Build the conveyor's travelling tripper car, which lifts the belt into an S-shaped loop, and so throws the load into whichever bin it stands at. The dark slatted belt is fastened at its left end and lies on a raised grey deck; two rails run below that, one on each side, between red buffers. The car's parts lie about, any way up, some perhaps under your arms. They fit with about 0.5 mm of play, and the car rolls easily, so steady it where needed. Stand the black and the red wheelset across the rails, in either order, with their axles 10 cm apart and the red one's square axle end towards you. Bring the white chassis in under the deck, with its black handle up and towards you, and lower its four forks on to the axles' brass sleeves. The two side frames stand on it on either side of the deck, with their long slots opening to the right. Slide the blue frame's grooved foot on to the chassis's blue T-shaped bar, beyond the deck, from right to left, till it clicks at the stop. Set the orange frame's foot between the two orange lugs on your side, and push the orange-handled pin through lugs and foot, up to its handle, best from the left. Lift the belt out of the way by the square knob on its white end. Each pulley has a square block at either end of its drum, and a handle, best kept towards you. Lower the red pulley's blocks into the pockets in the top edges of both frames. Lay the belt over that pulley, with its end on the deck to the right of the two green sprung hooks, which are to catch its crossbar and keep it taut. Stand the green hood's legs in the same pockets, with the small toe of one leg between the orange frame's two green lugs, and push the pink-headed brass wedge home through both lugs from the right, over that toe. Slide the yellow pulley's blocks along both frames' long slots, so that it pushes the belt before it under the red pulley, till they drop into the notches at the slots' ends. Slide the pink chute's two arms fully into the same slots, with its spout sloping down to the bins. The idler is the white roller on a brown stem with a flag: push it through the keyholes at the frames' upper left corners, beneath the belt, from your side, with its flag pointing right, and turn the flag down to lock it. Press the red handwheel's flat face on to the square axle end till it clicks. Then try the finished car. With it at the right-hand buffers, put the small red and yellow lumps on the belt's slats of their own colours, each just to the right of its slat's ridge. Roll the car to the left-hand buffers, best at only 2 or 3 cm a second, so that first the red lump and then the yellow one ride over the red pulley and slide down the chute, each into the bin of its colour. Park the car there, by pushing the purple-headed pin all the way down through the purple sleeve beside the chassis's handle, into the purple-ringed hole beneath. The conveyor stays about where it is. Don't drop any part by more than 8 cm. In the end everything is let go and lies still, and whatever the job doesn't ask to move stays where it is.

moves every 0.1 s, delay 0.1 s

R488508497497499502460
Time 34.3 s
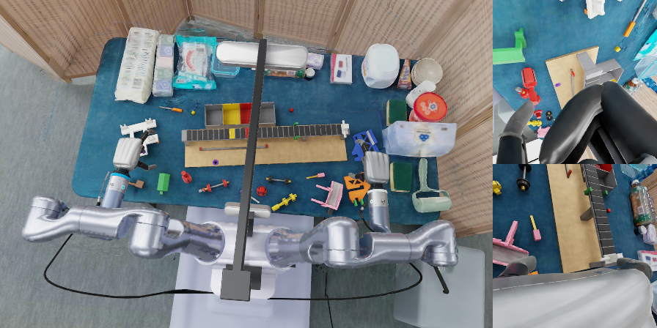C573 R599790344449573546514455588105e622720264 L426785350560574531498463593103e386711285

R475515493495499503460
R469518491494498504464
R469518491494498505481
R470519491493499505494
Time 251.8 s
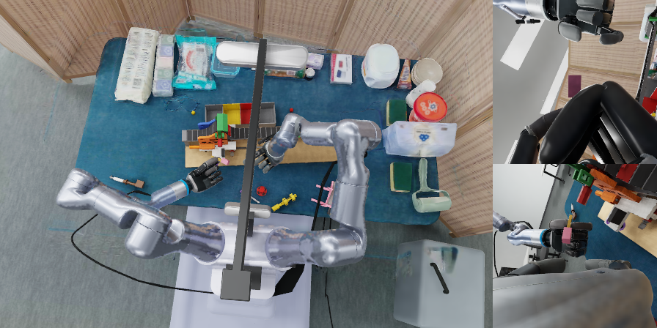C573 R506788341408537490530586541024e565678321 L481791346556448565538585535005e396729306

R508482501512507498500 L517486501506489490499
R507487500509504498500 L520491501506490495499
R505490500506503498500e492487488 L519492500504492496499
R504492501505503499500e496491492 L514493501503493496499
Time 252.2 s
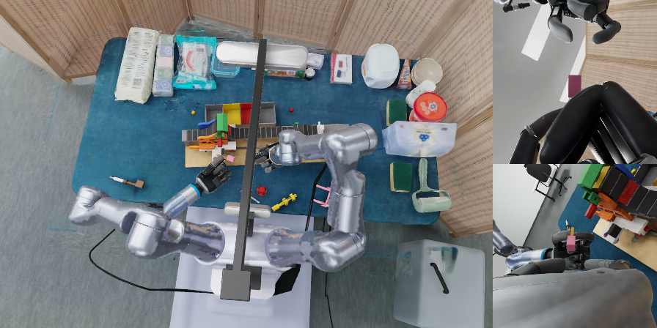C573 R508782341408539507538579549024e557666313 L487787346542438566541578548005e398741298

R503494500504501499500 L509495501503495497499
R498499501503500499500 L504498501501497498499
R495501502
R494502501501500499500 L498499501
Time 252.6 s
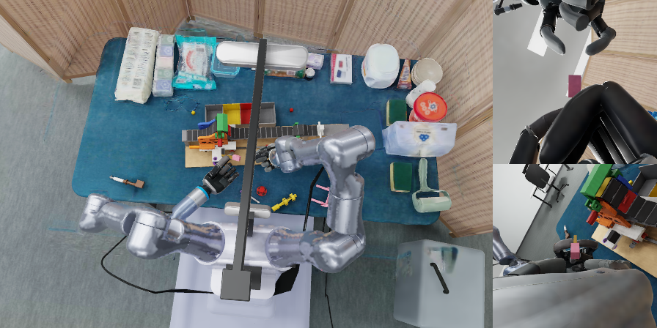C573 R507780341409539511539576551024e555663311 L490786345537435566541575552005e401748295

R494502502 L499498501
R494502501501501499500 L499498501
R494502502
R496502502
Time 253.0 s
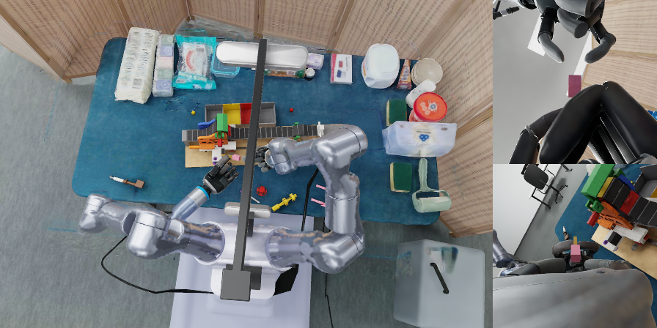C573 R505780342409540513541576551025e552664311 L490785346536434566541575552005e401748294

hold
hold
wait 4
R495502501
R491503501
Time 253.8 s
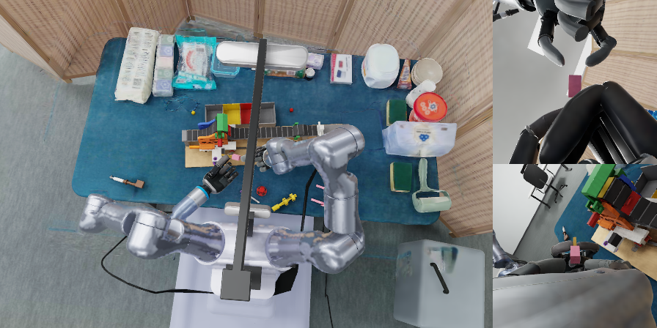C573 R504781342409540513541575552025e551665311 L490785346536434566541575552005e401748294

R491503500501500500500
R493503501
R494503501500499499500
R494503501
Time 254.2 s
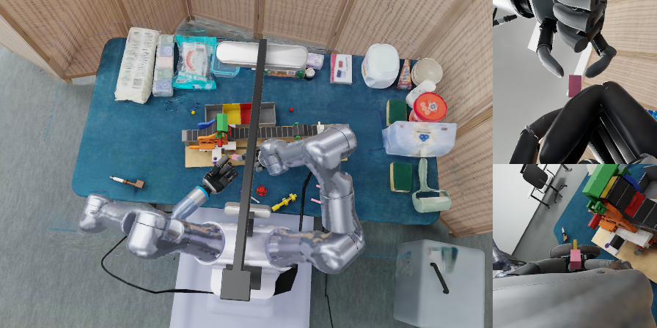C573 R500782343410541513541575552025e547666312 L490785346536434566541575552005e401748294

R493502501
R494502500500500499489
R495502500500500499489
R497501499500499500478
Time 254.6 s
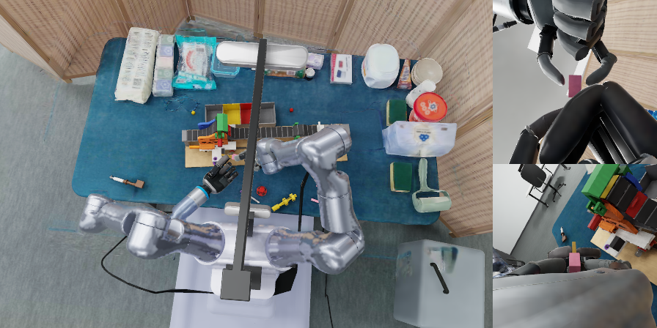C573 R498783343410542513542574552022e545667312 L490785346536434566541575552005e401748294

R499500500500499500483
R500500500500500500490
R500500499499500501490
R500500499499500501490
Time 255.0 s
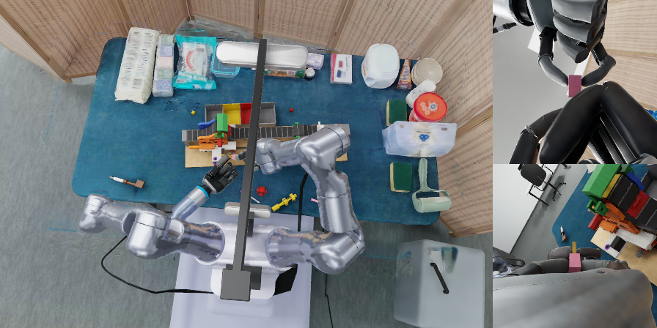C573 R498783343410542513542574553014e545667313 L490785346536434566541575552005e401748294

hold
hold
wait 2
L500501500500500500514
L500501500500500500511
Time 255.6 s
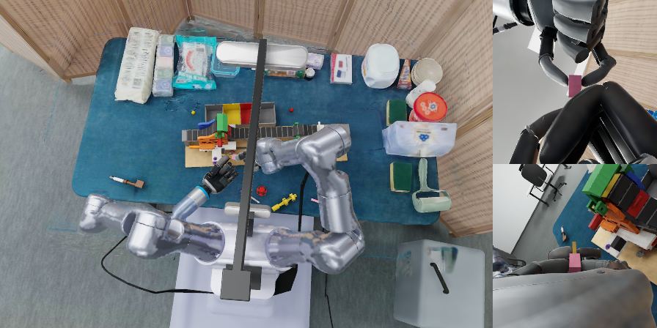C573 R498783343410541513541575552014e546667313 L490785346536434566541575552005e401748294

L500501500500500500506
hold
hold
hold
L499501499500500500514
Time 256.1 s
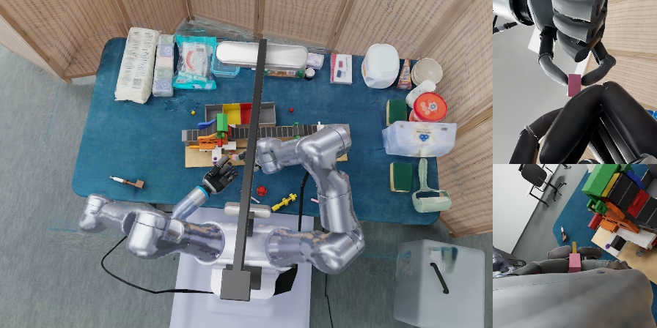C573 R498783343410541513541575552013e546668313 L490785346536434566541575552007e401748294

L498502497500500500514
L495507489502502502509
L492512482503503504500
R504499509507496500490 L493503487507506509500
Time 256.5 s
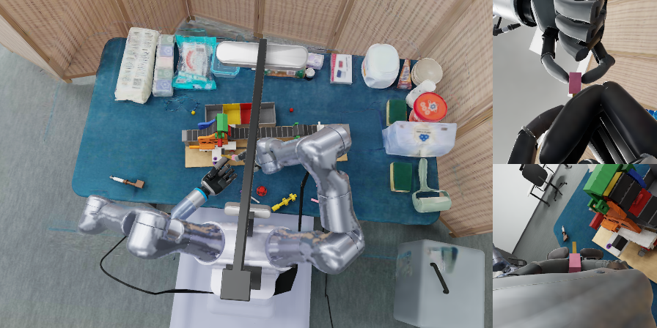C573 R498783343410541512541575552013e546668313 L489787343538434565540575553018e400747294

R507497517514492500490 L496489494510508513500
R510500517516487499490 L498482499511509513500
R509503518516486499490 L499481499510510513500
R510504520517487500490 L499481499511510513500
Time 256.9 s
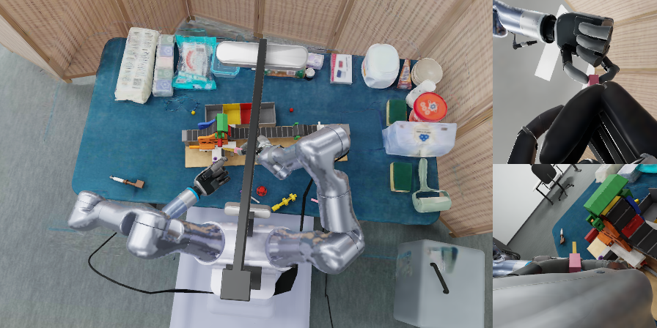C573 R500783350408538510534564568013e547669314 L487784341556434550533573559019e396740296

R508502519516488502490 L498482500512509512500
R508502517516489502490 L498483500512510512500
R507502516517490502490 L498485500512510513500
R505501511516491503490 L497487499513510512500
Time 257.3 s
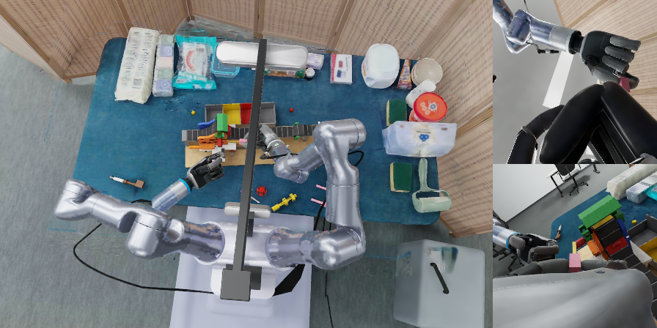C573 R504783359406534503518544588013e559682323 L485776341575440528528567569019e393727301

R504500507516492503490 L496488499513510511500
R503501504517492503490 L495490499514510511500
R502502502517492503490 L494492499514509511500
R501505503518494503490 L494494500515509510490
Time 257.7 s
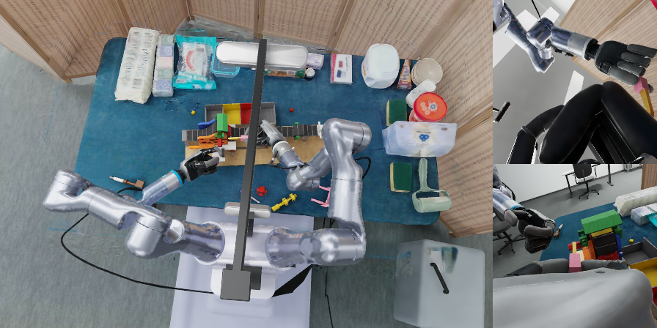C573 R505783361405530499507525597013e566695327 L483773340585448509528559576019e392718304

R499508503518494503490 L493494500515510510490
R496511509514495503490 L493496500515510510500
R494512515510497502490 L493497501516510509500
R496506511505499501490 L495499502516510508500
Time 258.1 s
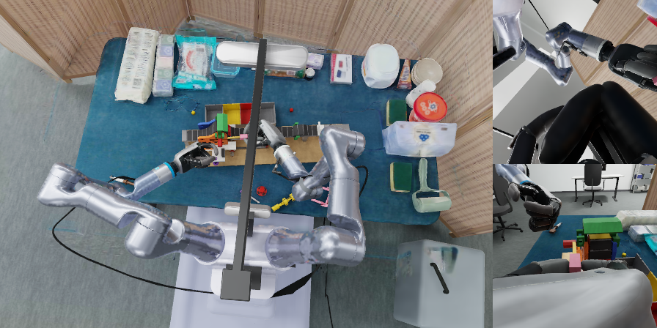C573 R504787364404526498499503600013e568710329 L480771340591460488531546583014e393711306

R498502502 L496499503516510509500
L497499504516510509500
L498499505516510508500
L500500506516510507500
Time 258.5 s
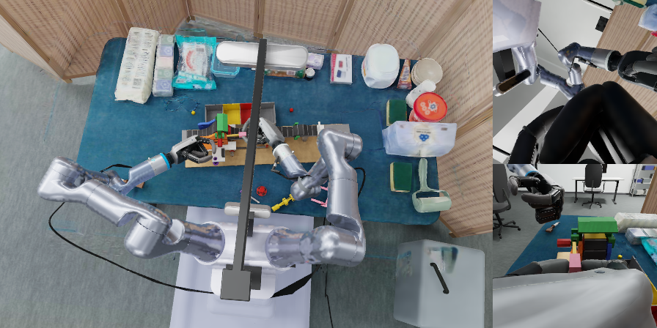C573 R503788365403526498498500600013e567713329 L478771342592477468539531587014e394708309

L500500507516510507500
L501500507516510508500
L502500507516510508500
L503500508516510507500
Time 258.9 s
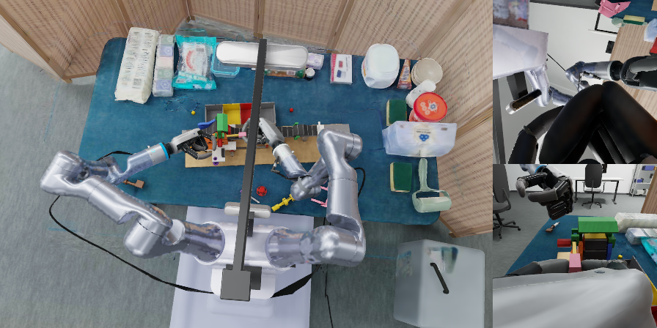C573 R503788365403526498498500600013e567714329 L478771344588495452548516586014e397706312

L503501509516510507500
L503501509516510507500
L504502509516511507500
L505502509516511507500
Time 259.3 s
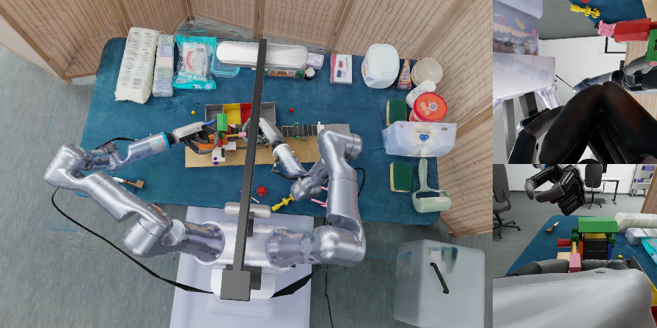C573 R503788365403526498498500600013e567714329 L479772348579516441559503581014e399705316

L505501509516510506500
L505501509516510506500
L505502510516511507500
L505502510516511507500
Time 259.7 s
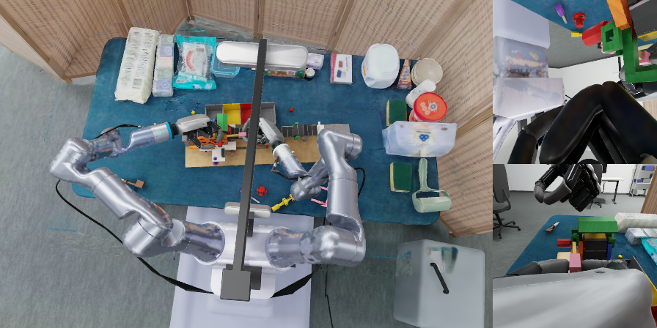C573 R503788365403526498498500600013e567714329 L480773352568537437570491571014e403704320

L505501510516510506500
L505501510515510506500
L505501511515511507500
L505501512516511507500
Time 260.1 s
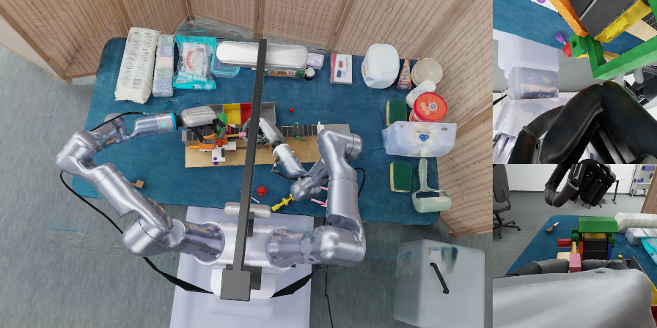C573 R503788365403526498498500600013e567714329 L482774356554557439581484557014e407702323

L505500512516511507500
L504500512515511508500
L504499513515511508500
L502498515515511508500
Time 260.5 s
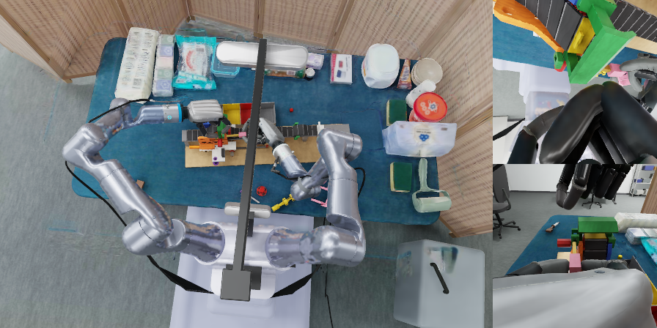C573 R503788365403526498498500600013e567714329 L484774361538575446590483540014e412699327

L502498515515511508500
L501497516514511509500
L500497517513512510500
L499498518513511509500
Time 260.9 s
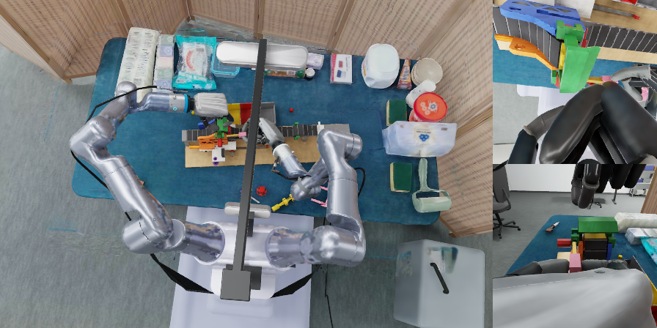C573 R503788365403526498498500600013e567714329 L484773368521588458597488522014e417696330

L499500515511509508500e511498505
L499501510508507506500
L502503506505504503500
L502506502502502501500
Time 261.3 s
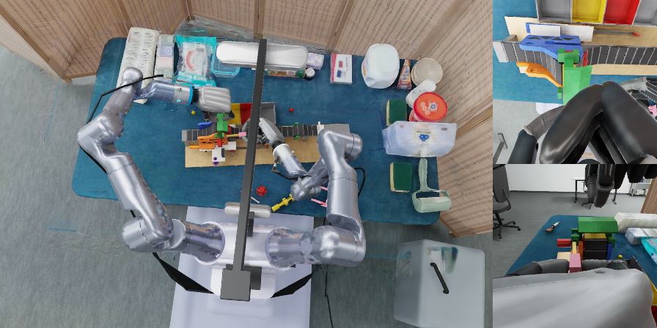C573 R503788365403526498498500600013e567714329 L484773373508595469599495509014e422695332

L501508501
L500508501501501501500
L499508500
L499508501
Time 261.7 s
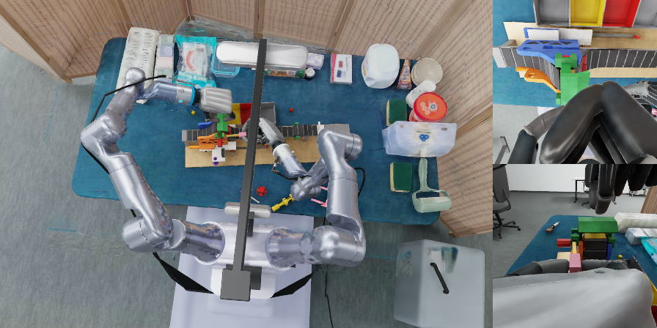C573 R503788365403526498498500600013e567714329 L484776374506595470600496508013e422697333

L499505501
L499503500
L499501500
L499501499
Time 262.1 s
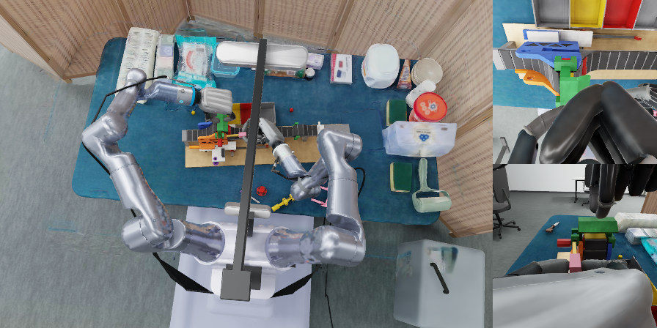C573 R503788365403526498498500600013e567714329 L484777374506595470600496508013e423698333

L499501499
L499502500
L499501500
hold
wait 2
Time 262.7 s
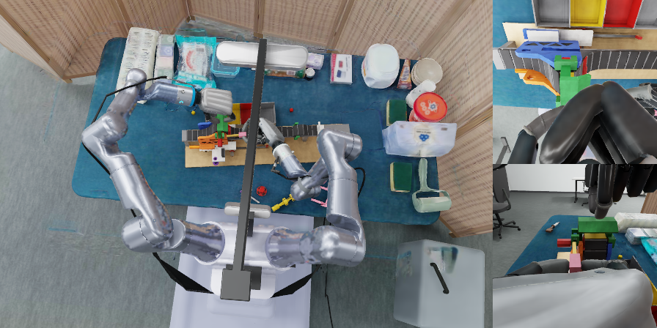C573 R503788365403526498498500600013e567714329 L484777374506595470600496507013e423698333

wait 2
L499502500
L500504500
L500505500
L500504500
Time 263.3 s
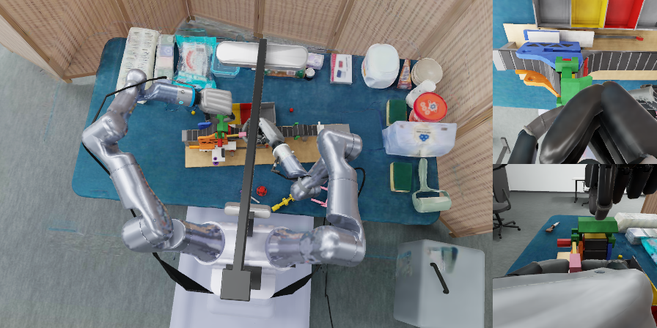C573 R503788365403526498498500600013e567714329 L484778374506595471600496507013e423699333

L500504500
L499504500
L498505500
L497504499
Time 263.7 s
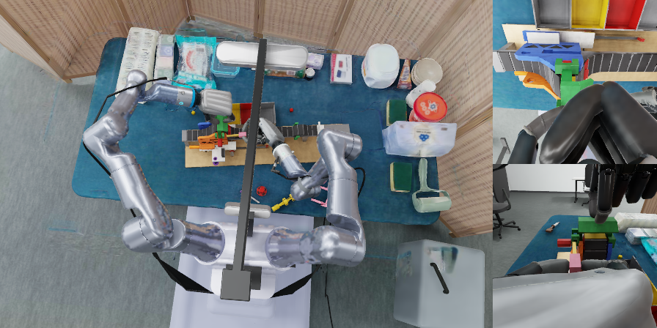C573 R503788365403526498498500600013e567714329 L484779374506595471600496508013e423699333

L496504499
L495504499
L495504499
L496504499
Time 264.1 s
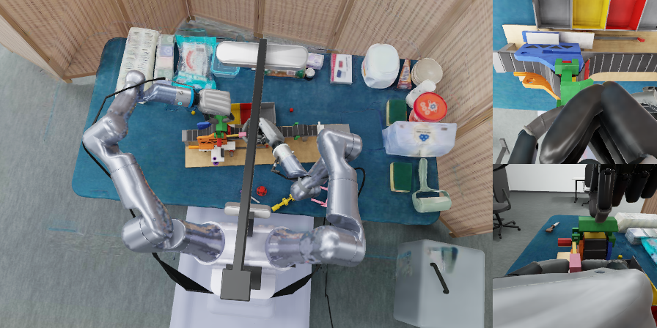C573 R503788365403526498498500600013e567714329 L483779374507595471600495508013e422700333

L497504499
L497505499
L497505499
L497505499
L498505499
L498505499
L497504499
L498504499
L498504499
L497504499
L497504499
R497500500 L497504499
R494500500 L498505500
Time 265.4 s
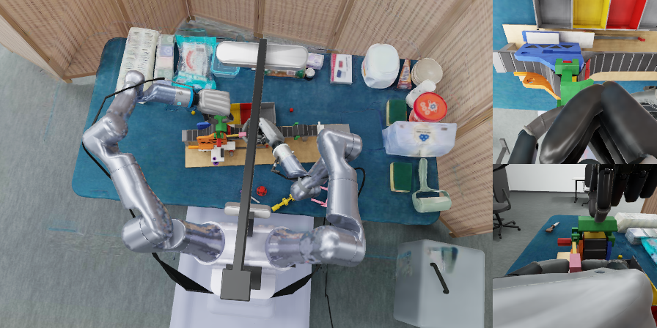C573 R503788365403526498498500600013e567714329 L483779374507595471600495508013e422700333

R494500500 L498505500
R494500500500501500490 L498505499
R493500500 L498504499
R493499500 L497504499
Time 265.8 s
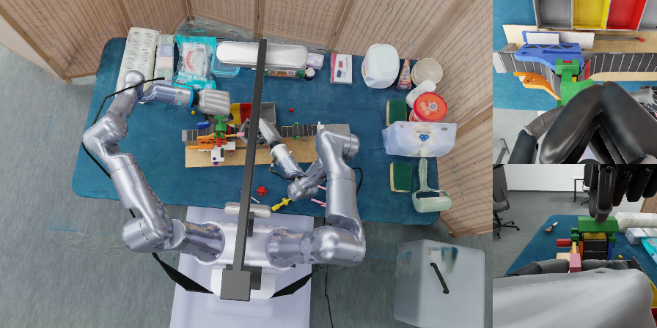C573 R501788365403526499499500600013e565714329 L483779374507595471600495508013e422700333

R497499500 L497504499
R498499500 L497504499
R498499500 L497504499
R498499500 L498504499
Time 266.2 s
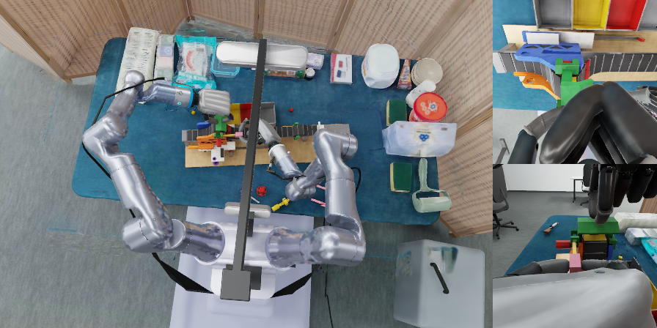C573 R500788366403526499500500600013e565714329 L483779374507595471600495508013e422700333

R498499500 L498504499
L498504499
L498504499
L498504499
R499500499 L498504499
R500500499 L498504499
R500500498 L498504499
R500500498 L498504499
R501500498 L498504499
R501500498 L498503499
R501500497 L498503499
R501501497 L498503499
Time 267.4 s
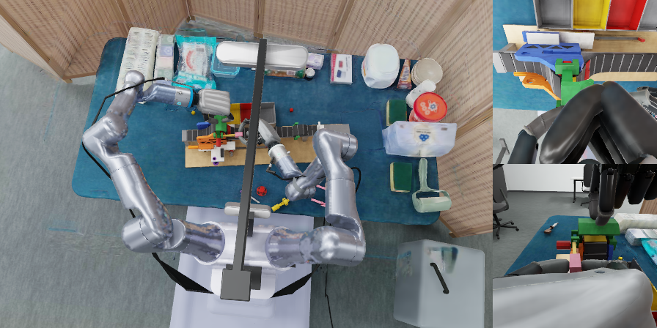C573 R500788365403526499499500600013e565714329 L483779374507595471600495508013e422700333

R501501498 L498504499
R502501499 L498504499
R502501499 L498504499
R502502499 L498504499
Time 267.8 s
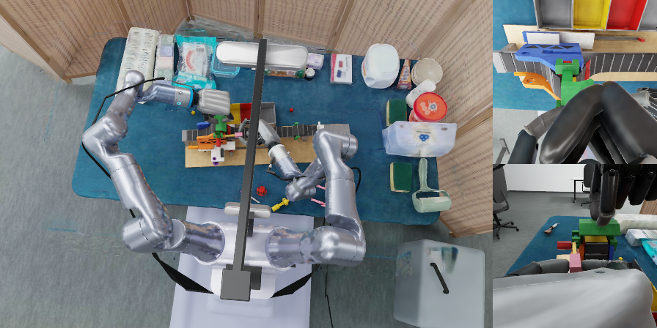C573 R500787365403526499499500600013e565714329 L483779374507595471600495508013e422700333

R501502499 L498504499
L498504499
L498504499
R501501500 L498504499
R500500500 L498505499
L498505499
L498505499
L498505499
L498504499
L498504499
L498504499
L498504499
L498503499
L498503499
L498504499
L498504499
L498504499
R500500501 L498504499
L498504499
R500500502 L498504499
R500500502 L498504499
R499500502 L498504499
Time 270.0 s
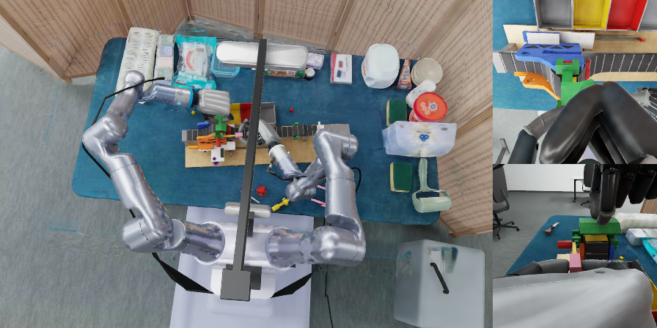C573 R500788365403526499499500600013e565714329 L483779374507595471600495508013e422700333

L498504499
R499500501 L498503499
R500500501 L498503499
R500500502 L498503499
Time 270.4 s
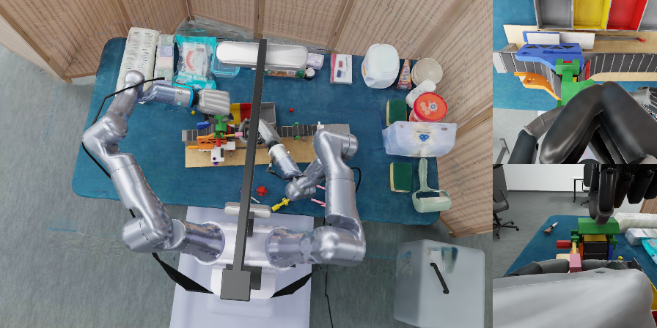C573 R500788365403526499499500600013e565714329 L483779374507595471600495508013e422700333

L498503499
L498503499
R500500501 L498503499
R498500502 L498503499
R497500502 L498503499
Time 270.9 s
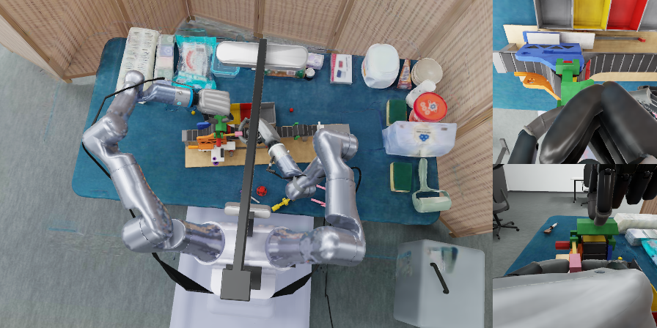C573 R500788366403526499499500600013e565714329 L483779374507595471600495508013e422700333

R497500501 L498503499
R497501501 L498503499
R497501500 L498503499
L498503499
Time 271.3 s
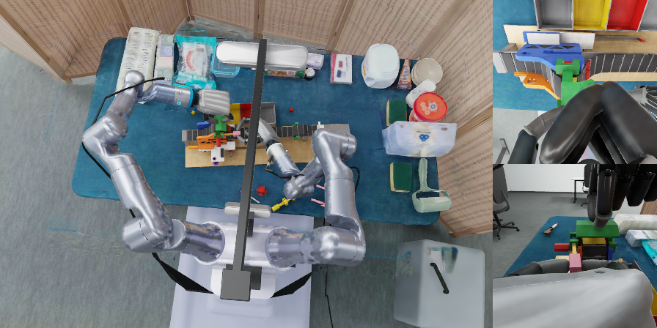C573 R498788366403526499499500600013e564714329 L483779374507595471600495508013e422700333

R498500501 L498503499
R497501501 L498503499
R497501500 L499504498
R500500500 L499504498
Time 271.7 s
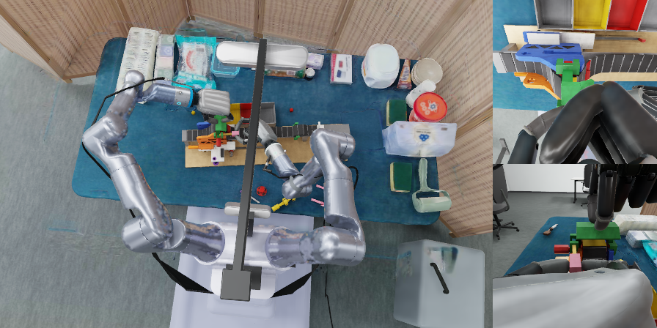C573 R497788366403526499499500600013e563714329 L482779374507595471600495508013e422700333

R500500500 L498503499
L498503499
L498502499
L498502499
L498503499
L498503499
L499503499
L499504499
L499504499
L498504499
L498503499
R497500500 L499503499
R494501500 L499503499
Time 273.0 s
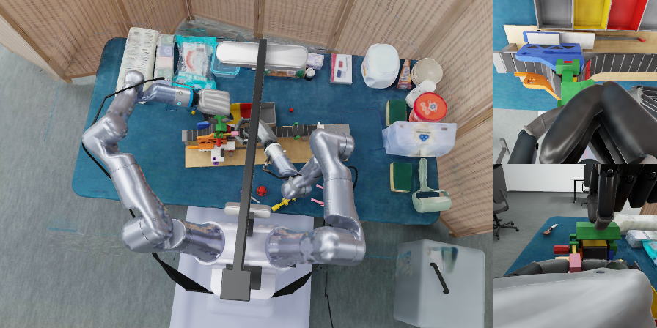C573 R496788366403526499499500600013e562714329 L482779374507595471600495508013e422700333

R493500500 L498502499
R493500500 L498502499
R492501500 L499503499
R495501500 L499503499
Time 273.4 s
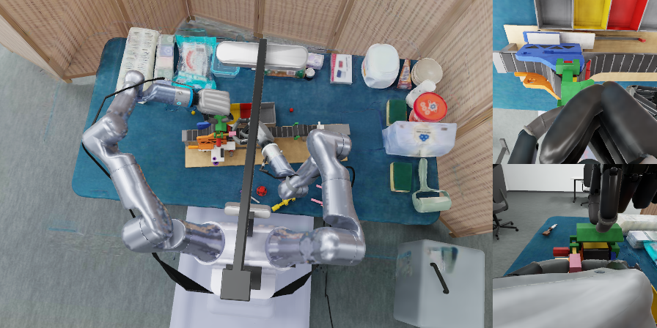C573 R494788366403526499499500600013e561715329 L482779374507595471600495508013e422700333

R498500500 L499503499
L499503498
L499503498
L499503499
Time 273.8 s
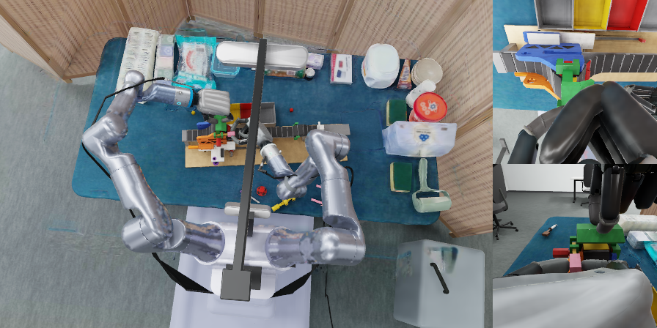C573 R493788366403526499499500600013e560715329 L482779374507595471600495508013e422700333

L499502499
L499502498
L499502498
L499503498
L499503498
R500500499 L499503498
L499503498
L499503498
L499504499
L499504499
L499503498
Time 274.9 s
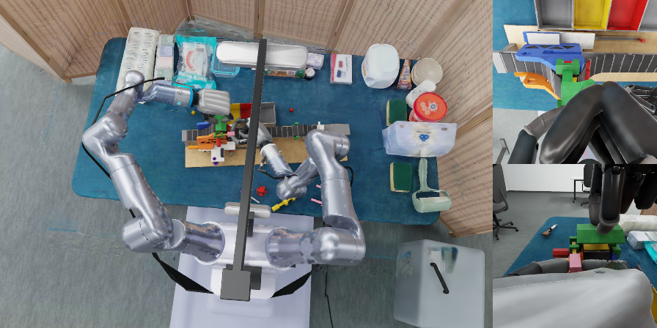C573 R493788366403526499499500600013e560715329 L482779374507595471600495508013e422700333

L498503498
L498502499
L498502499
R497499500 L498503499
R494499500 L498503499
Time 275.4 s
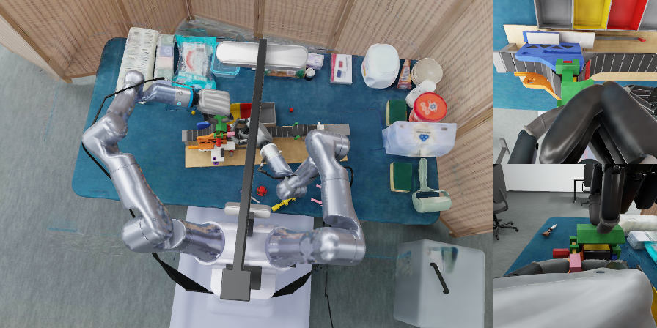C573 R493788366403526499499500600013e560715329 L482779374507595471600495508013e422700333

R493499500 L498503499
R494500501 L499503499
R493500501 L499503499
R494500500499501500490 L499503499
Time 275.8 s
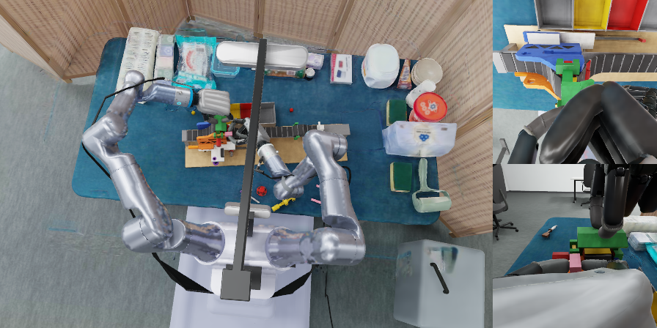C573 R491788366403526499499500600013e558715329 L482779374507595471600495508013e422700333

R497500500 L499503499
L499503498
L499503498
L499503499
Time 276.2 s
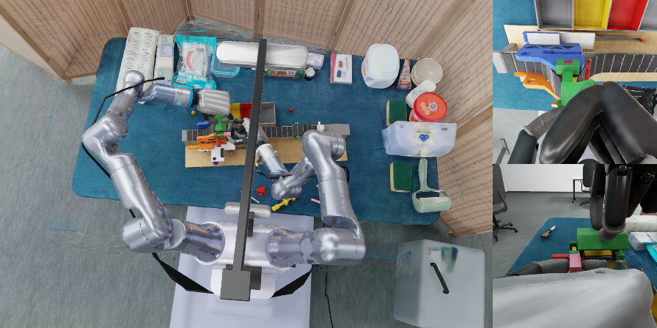C573 R490788366403526500500501600013e557715329 L482779374507595471600495508013e422700333

L499503499
L499503499
L499502499
L499502499
R499500500 L499502499
R498500501 L498502499
L498502499
L499502498
L499503498
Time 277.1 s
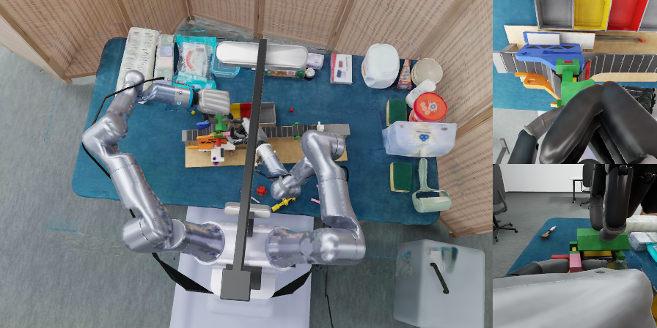C573 R489788366403526500500501600013e557715329 L482779374507595471600495508013e422700333

L499503498
L499503498
L499503498
L499503498
L499504498
R500500499500500500514 L498491496501501500500
R500500499500500500510 L497479494501500499500
R502499499500500500518 L491484485504496494500
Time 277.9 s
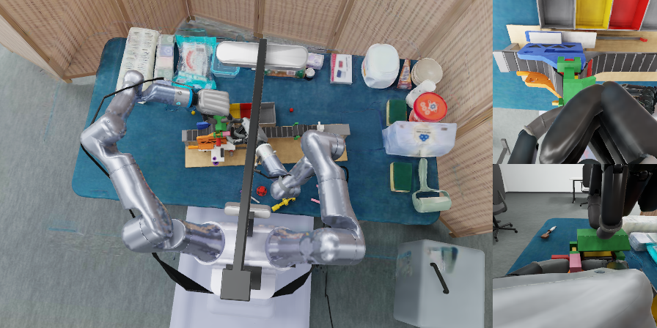C573 R489788366403526500500501600014e557715329 L481777373506596471600496507013e420699331

R504500499500500499514 L485495478508492489500
R516498499501500499508 L480505469506491487523
R527496499501500498500 L483505470506491486523
R533501493505499492507 L483506472507491486512
